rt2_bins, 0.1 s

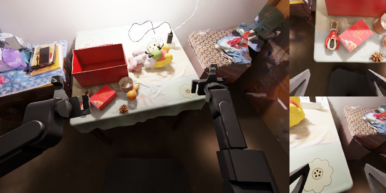R 609 -272 110, 84 -9 -53, -1 -99 16, 99. L 428 290 170, 49 11 -87, 23 -97 1, 99. Base. Camera 217 24 621, 50 0 -86, 1 -100 1

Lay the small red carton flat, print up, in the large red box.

0 128 128 128 128 128 128 2 128 128 128 128 128 128 2 132 127 127
